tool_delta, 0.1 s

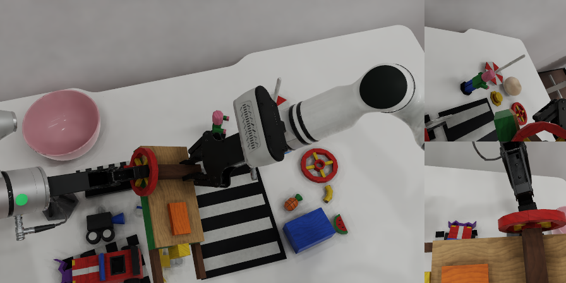R -35 642 284, -76 64 -5, -20 -17 97, 18. L -114 596 259, 78 50 38, 61 -75 -25, 23. Camera 804, 0 89 46, 100 0 0

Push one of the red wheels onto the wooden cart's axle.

R502500500500500500482 L499500505500500500495
